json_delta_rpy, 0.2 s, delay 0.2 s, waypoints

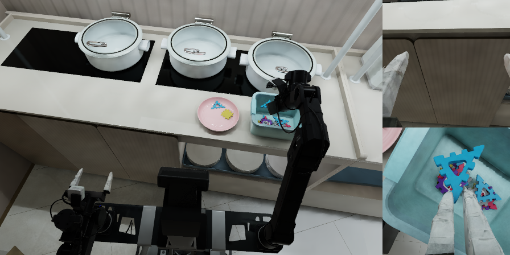R 456 -323 154, 46 15 -88, 45 -89 8, 12. L 134 330 112, 100 -1 -6, -1 -100 -6, 99. Camera -120 -27 894, 52 3 -85, 8 -100 1

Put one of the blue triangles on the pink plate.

{"right": {"position": {"x": -7.4, "y": 87.0, "z": 18.9}, "rotation": {"roll": 0.2, "pitch": -3.9, "yaw": 2.5}, "grip": 0.07}}
